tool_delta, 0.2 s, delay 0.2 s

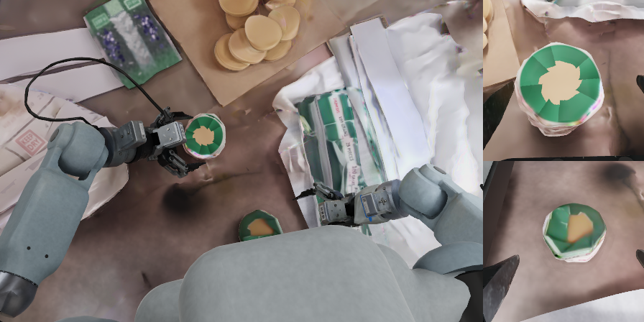R 121 1323 82, -75 64 -16, -20 0 98, 101. L -90 1282 256, 68 71 20, 28 0 -96, 101. Camera 1429, 0 99 16, 100 0 0

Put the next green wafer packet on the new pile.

R500500500500500500500 L496488499500500500501
